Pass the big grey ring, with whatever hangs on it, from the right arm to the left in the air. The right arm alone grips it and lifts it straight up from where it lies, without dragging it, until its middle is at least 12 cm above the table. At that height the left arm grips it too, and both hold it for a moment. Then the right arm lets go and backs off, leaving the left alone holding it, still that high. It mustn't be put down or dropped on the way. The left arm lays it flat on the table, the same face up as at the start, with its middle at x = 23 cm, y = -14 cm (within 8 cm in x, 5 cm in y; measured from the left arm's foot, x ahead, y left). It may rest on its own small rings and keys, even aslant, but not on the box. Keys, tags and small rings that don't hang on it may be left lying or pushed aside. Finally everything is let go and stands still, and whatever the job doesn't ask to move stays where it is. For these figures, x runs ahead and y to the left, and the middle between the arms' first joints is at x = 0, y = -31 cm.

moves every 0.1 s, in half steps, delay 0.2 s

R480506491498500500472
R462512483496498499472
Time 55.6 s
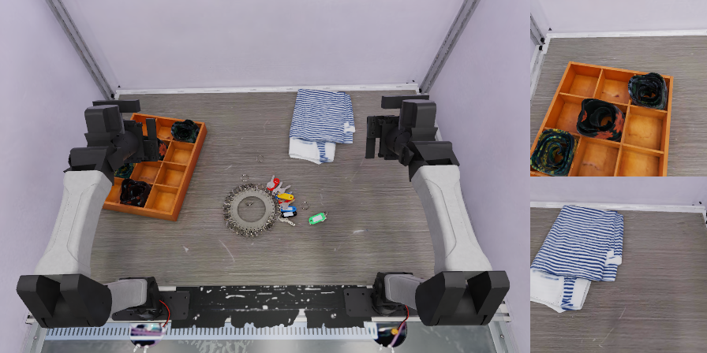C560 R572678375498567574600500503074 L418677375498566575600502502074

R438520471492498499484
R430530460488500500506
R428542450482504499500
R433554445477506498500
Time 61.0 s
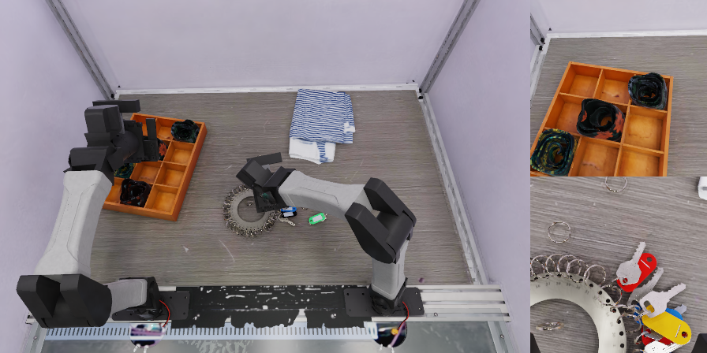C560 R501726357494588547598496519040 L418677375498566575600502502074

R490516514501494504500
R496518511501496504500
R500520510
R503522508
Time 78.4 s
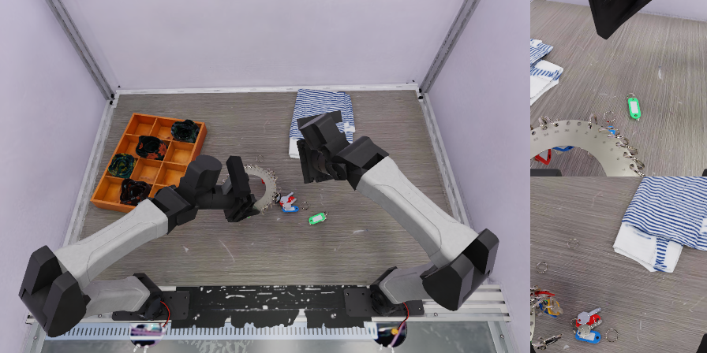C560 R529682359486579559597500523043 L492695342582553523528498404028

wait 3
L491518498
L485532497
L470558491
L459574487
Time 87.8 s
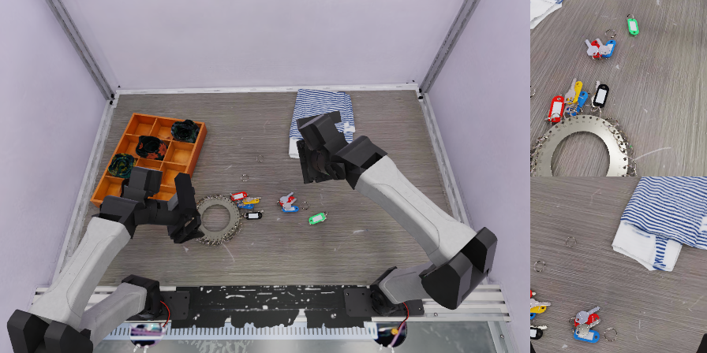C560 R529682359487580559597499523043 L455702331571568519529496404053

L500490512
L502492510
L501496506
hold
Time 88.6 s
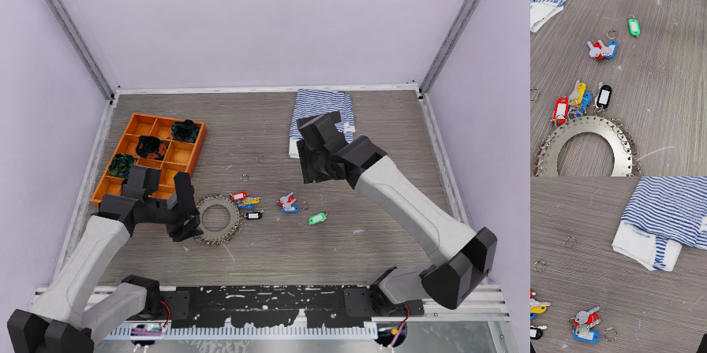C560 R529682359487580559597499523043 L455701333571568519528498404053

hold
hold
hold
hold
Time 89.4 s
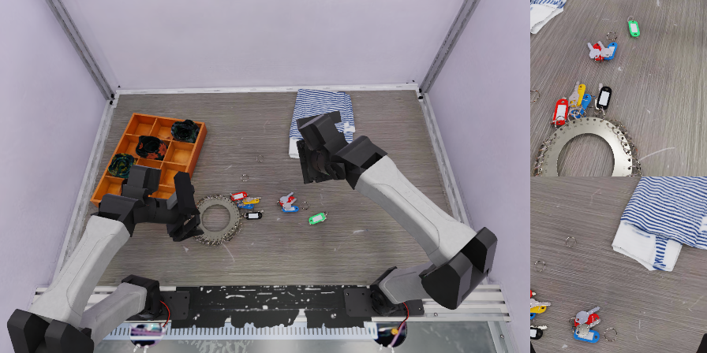C560 R529682359487580559597499523043 L455700333572567519527498404053

done
